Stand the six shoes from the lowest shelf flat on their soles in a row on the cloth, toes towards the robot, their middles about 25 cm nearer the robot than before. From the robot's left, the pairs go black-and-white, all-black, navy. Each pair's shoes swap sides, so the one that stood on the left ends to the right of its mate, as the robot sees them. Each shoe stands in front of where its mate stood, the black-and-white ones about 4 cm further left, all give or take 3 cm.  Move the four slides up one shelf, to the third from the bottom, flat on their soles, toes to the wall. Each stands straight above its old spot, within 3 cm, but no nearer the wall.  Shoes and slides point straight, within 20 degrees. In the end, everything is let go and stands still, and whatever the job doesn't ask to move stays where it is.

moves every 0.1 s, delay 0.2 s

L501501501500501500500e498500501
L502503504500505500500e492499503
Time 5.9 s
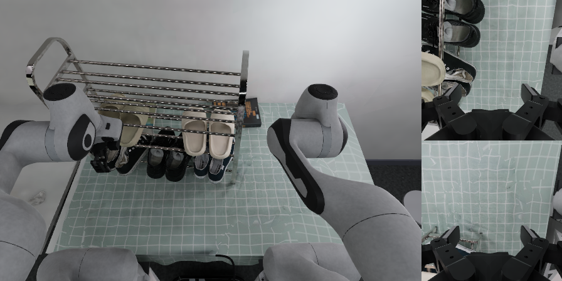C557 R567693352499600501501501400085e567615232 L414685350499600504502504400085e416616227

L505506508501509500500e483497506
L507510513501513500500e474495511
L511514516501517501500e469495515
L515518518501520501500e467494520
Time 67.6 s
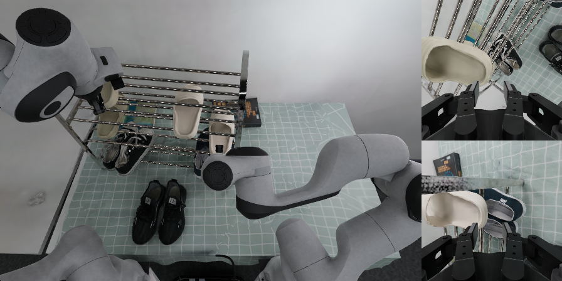C557 R506701354503583555494556417036e624646307 L422628364477588541537547420036e375619247

L504500497503504505500
Le502500495
L498499501e503499497
hold
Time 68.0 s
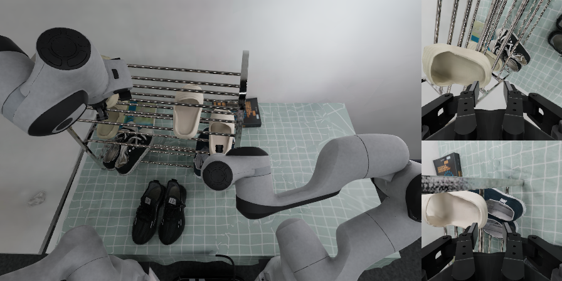C557 R506701354503583555494556417036e624646307 L423628363473585546528553420036e374620246

hold
L502499499
hold
hold
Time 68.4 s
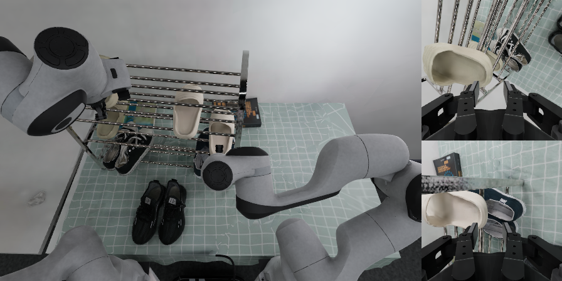C557 R506701354503583555494556417036e624646307 L423628363473585546528553420036e375620245

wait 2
L494510500506504499500
L488521501512509499500
L485529508516508499500
L488527516516504499500
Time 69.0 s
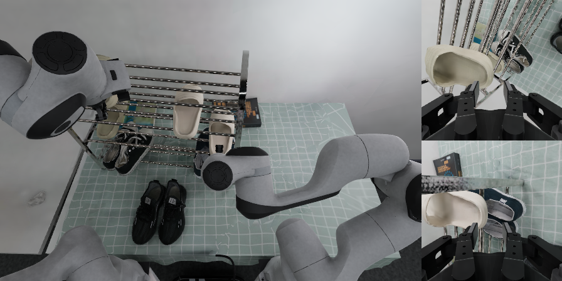C557 R506701354503583555494556417036e624646307 L422631364476581554524559423036e371624243

L494523525510501501500
L496523523504501501500
L495514516
L498504507501500500477
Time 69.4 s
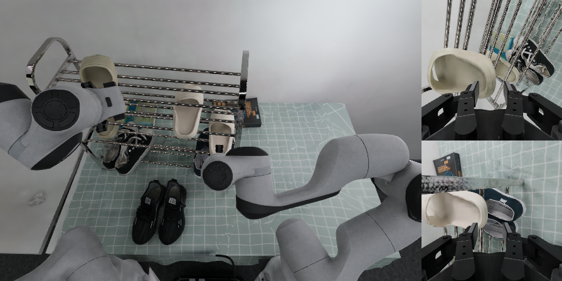C557 R506701354503583555494556417036e624646307 L418642371479572566522569431036e363632237

L500500501500500500477
L501500500500500500467
L500500500500500500476
L501499499500500500484
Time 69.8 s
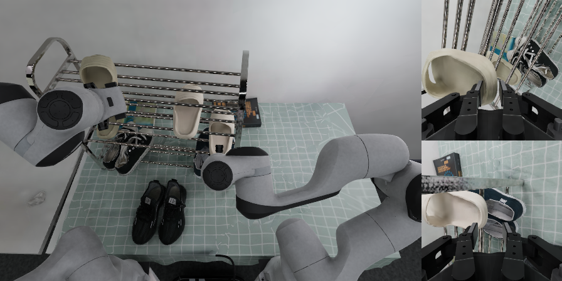C557 R506701354503583555494556417036e624646307 L417643373479572566522569431016e363632237

L501498499500500500484
L500489496500500500484
L500480493
L499476489
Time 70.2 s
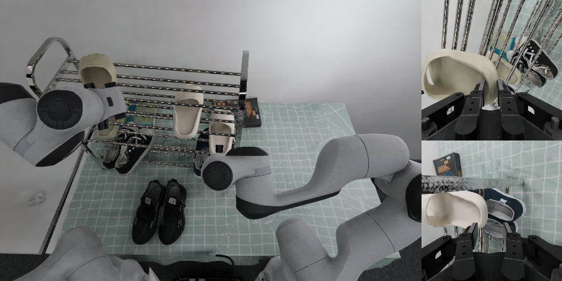C557 R506701354503583555494556417036e624646307 L417642372479572566522569431016e363632237

L499480487
L500491492
L500497497
hold
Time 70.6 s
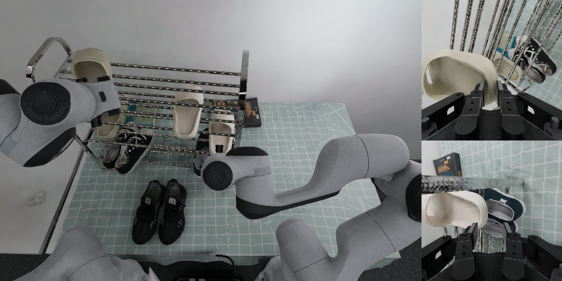C557 R506701354503583555494556417036e624646307 L417634368479572566522569431015e363632237

hold
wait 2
L497487481494505499490
L493475461487508498490
L489464448484510497490
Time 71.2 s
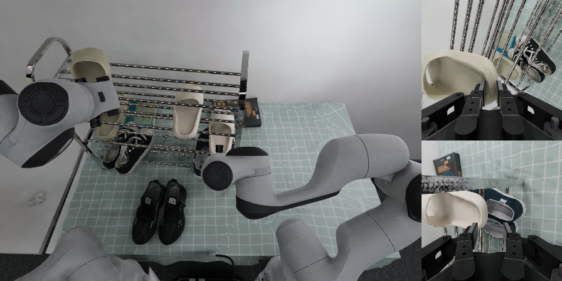C557 R506701354503583555494556417036e624646307 L417634367481574564520567429015e363633236

L490466451485510497490
L494471455486510498490
L492469455486510498490
L491466453486511499490
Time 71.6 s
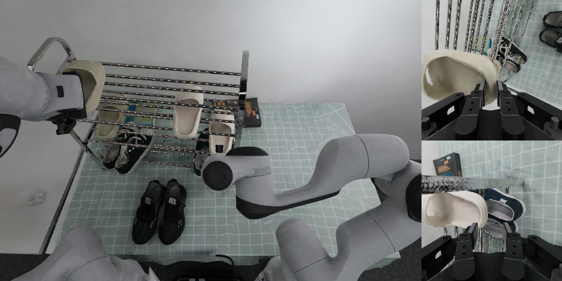C557 R506701354503583555494556417036e624646307 L412620346493587549510549413015e361634237

L490466455486512499490
L492481459486511499490e511487505
L492495463486510499490e508492503
L495503478490506500490
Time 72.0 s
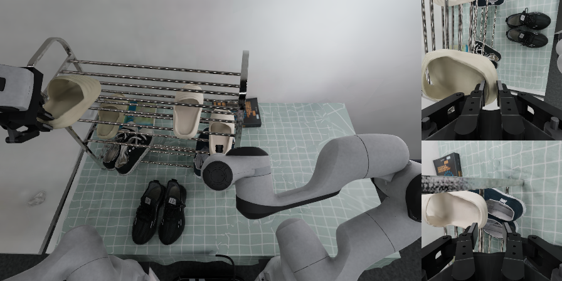C557 R506701354503583555494556417036e624646307 L407608327501595531495531405015e364631239

L498515491494503500490
L501529497495502500490
L500540495495502500490
L499525497
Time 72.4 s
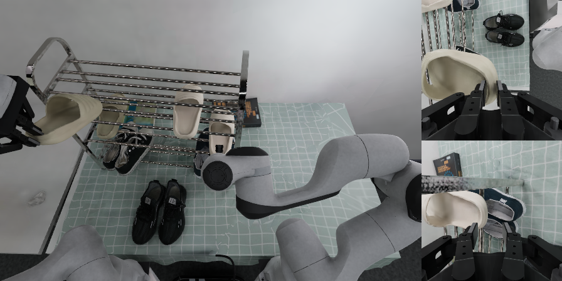C557 R506701354503583555494556417036e624646307 L406614320501598518488518402015e364631239

L500522501
L502527506
L502539508
L500526505
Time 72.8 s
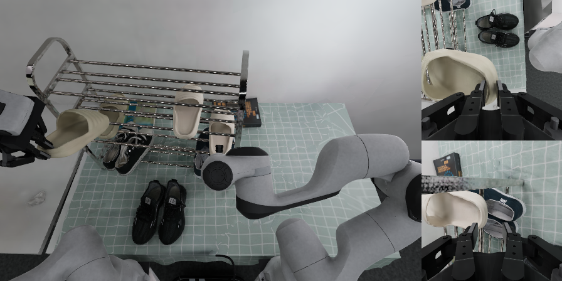C557 R506701354503583555494556417036e624646307 L406625321502599516487516402015e359637237

L499521508503499500490e496512490
L500523514505499500490e496513489
L502535518506500500490
L501525511504500499490
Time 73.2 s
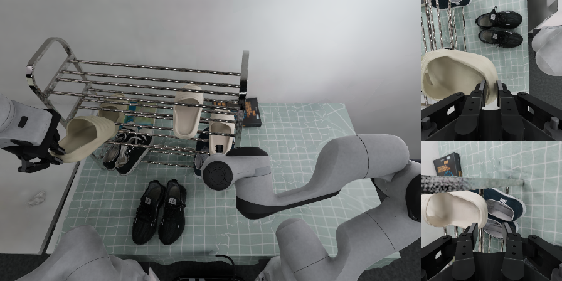C557 R506701354503583555494556417036e624646307 L406636324502598519488519403015e355643234

L500519514506500499490
L501519521509500500490
L504529526511500500490
L502522516507500499490
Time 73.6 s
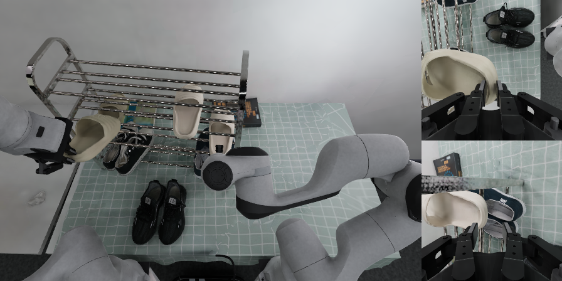C557 R506701354503583555494556417036e624646307 L406646331503596528488528405015e352650231

L501516518507500499490
L500515524509499499490
L504525531511500499490e499514490
L503519518507500499490e503510488
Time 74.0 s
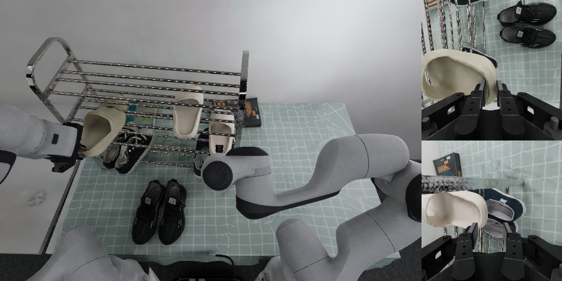C557 R506701354503583555494556417036e624646307 L408654340505592539489539409015e350657229

L499513519507499500490
L500511526508500500490
L504519534509501499490
L504515522506500499490e502498497
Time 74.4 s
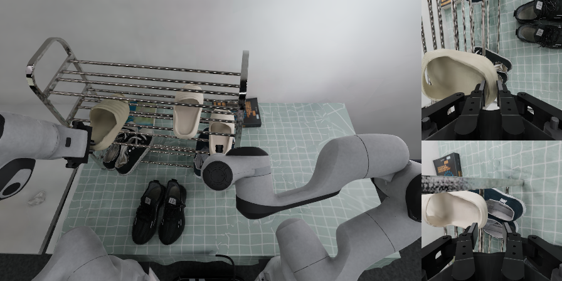C557 R506701354503583555494556417036e624646307 L408660350506587549489549414015e349659227

L502508521506499500490e506492497
L500507527506499501490
L503514535506500500490
L505515535506501499490
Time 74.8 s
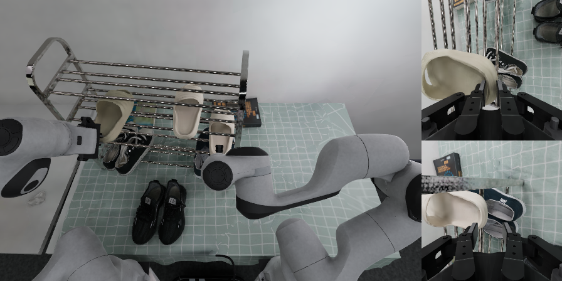C557 R506701354503583555494556417036e624646307 L410666360506582556490557418015e349658229

L503511530506500499490
L502509525504499500490
L502507518503500500490e503487507
L502507513
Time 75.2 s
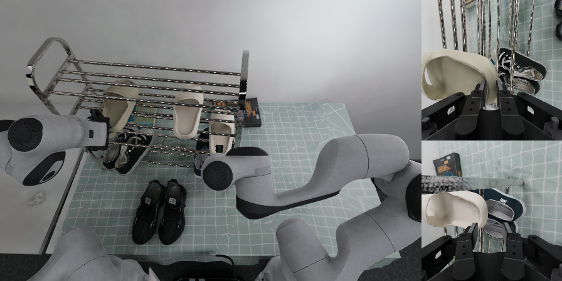C557 R506701354503583555494556417036e624646307 L411671373507578562491562422015e349654233

L500509509503500499490
L499511507
L501509505
L500506504
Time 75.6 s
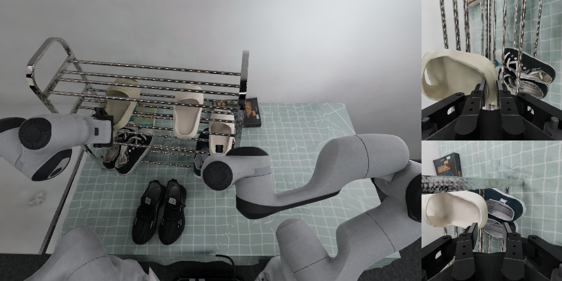C557 R506701354503583555494556417036e624646307 L412675377508577564491564424015e349651236

L501504505502499500490
L501506505
L501507505
L500505504501500500490
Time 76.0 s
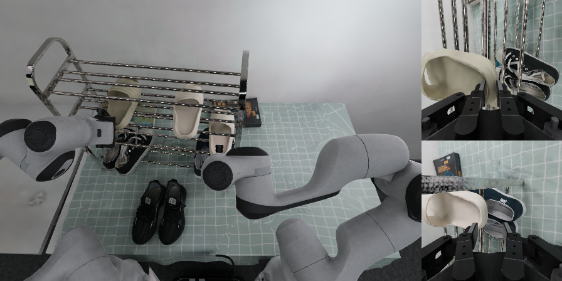C557 R506701354503583555494556417036e624646307 L412677379508576565491565425015e349650236

L500501502
hold
hold
hold
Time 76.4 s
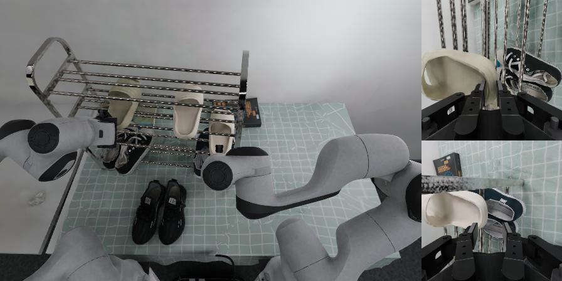C557 R506701354503583555494556417036e624646307 L412678379508575565491566425015e350650236

L501500500501500500521
L501499499501500500521
L500498498500500500521
L499497496500500500513
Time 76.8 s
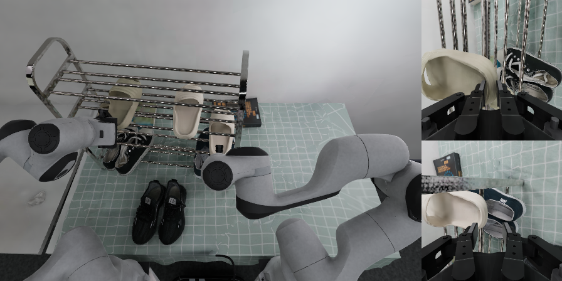C557 R506701354503583555494556417036e624646307 L413678379508575566491566426023e350650236

L498485485500500500505
L497473475
L488483467499500501500
L482502468
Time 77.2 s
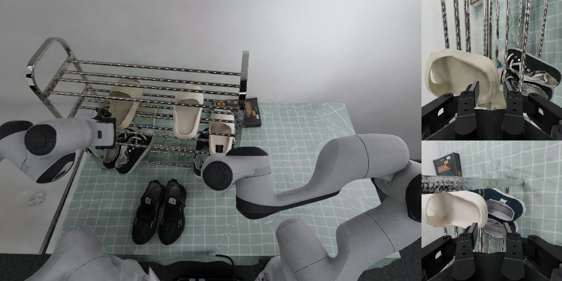C557 R506701354503583555494556417036e624646307 L412674376508574566491567426036e349653234

L483512473498501500500
L478512483498501500500
L472514492497501500500e512508480
L470518497497501499500e514503481
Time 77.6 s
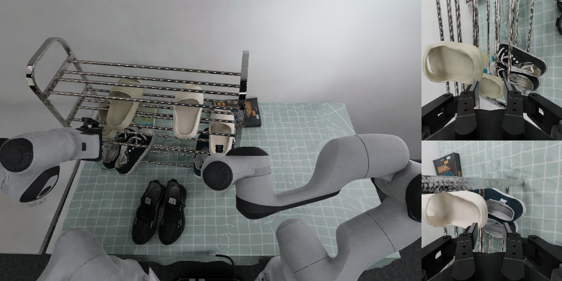C557 R506701354503583555494556417036e624646307 L404674364507576565491566425036e352664221

L481511497
L483513499
L481517501498501500500
L470523502e510497491
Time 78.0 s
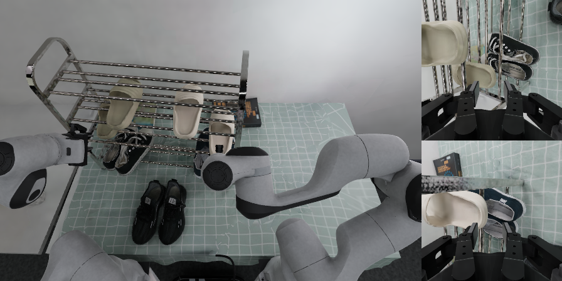C557 R506701354503583555494556417036e624646307 L394679364508577563491564423036e356666215

L480512501e512492490
L488516507499500501500
L492524513
L488528518
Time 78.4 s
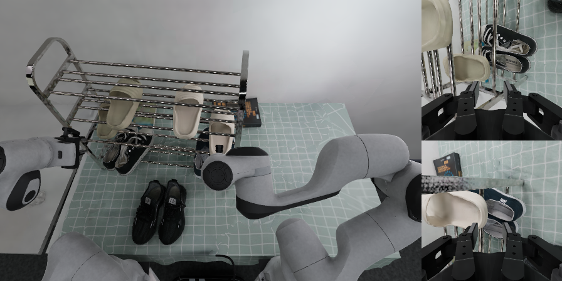C557 R506701354503583555494556417036e624646307 L385686365507579561490562422036e357666213

L491516512
L497511510
L501511511
L502514513
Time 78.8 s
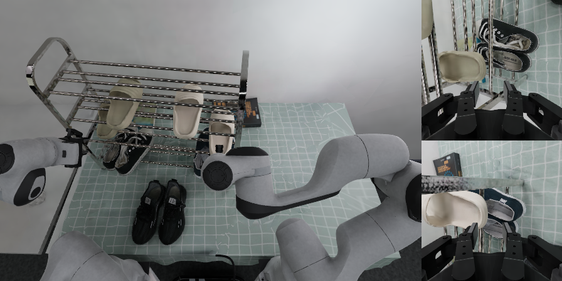C557 R506701354503583555494556417036e624646307 L382694370508579561490561422036e355662217

L501511511
L499508508
L499507506
L500506506
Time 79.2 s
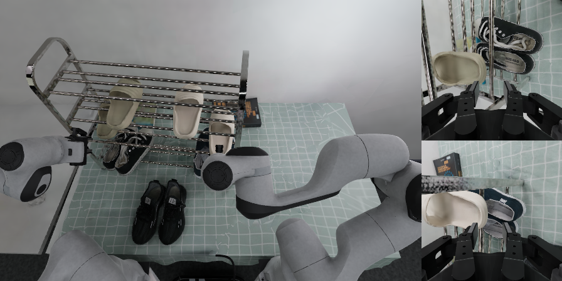C557 R506701354503583555494556417036e624646307 L383699374508579561490561422036e353660221

L500505506
L500506506
L500506506
L500504504
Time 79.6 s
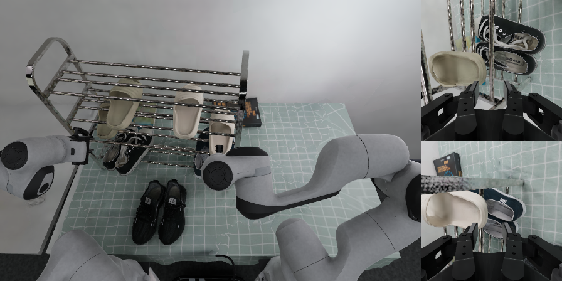C557 R506701354503583555494556417036e624646307 L383701376508579561490561422036e352659223

L500501502
hold
hold
hold
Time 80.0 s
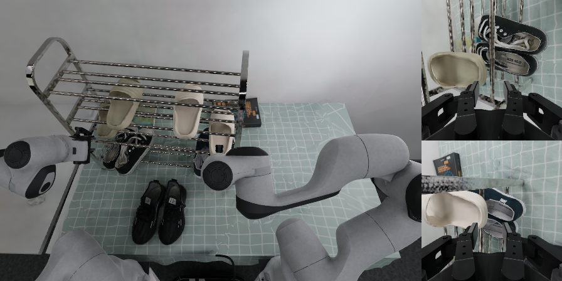C557 R506701354503583555494556417036e623645307 L383702377508579561490561422036e350660225

R500505505504500499500 L499508507504507499500
R500511510509500499500 L498516515508513498500
R500516512512501499500 L498523522509513497495
R500515511512500499500 L499522525508511498495
R502513513510500499500 L502517528504506500500
R501515514508500500500 L502517529
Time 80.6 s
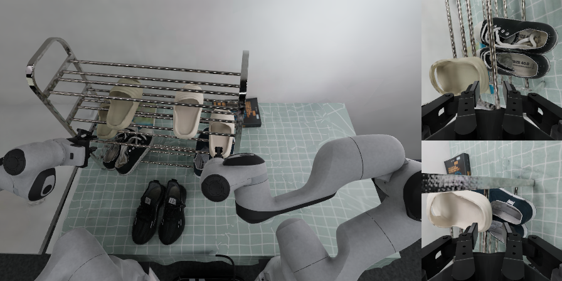C557 R506705358505575566495566425036e622644307 L383709383519572566480569431033e347666229

R501515515505500500500 L502511519
R501515515504500500500 L502505509
R501514515 L499502500501500500490
R500514515e497505509 L498503499501500500490
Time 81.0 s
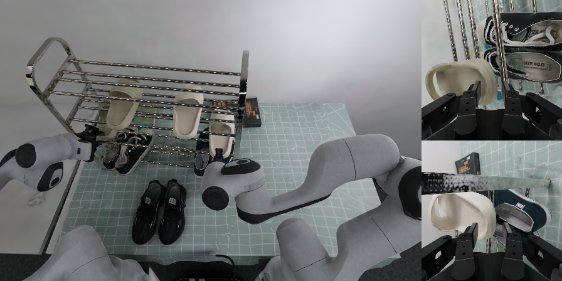C557 R507711364506568573496574432036e620641307 L384714393522571567478570433031e341667240

R499508510499500500477e500508509 L502504501500500499483
R499503504499500500477 L502504502499500499490
R500499500500500500467 L501502502499500500482
R501500498500500500476 L501500501500500500485
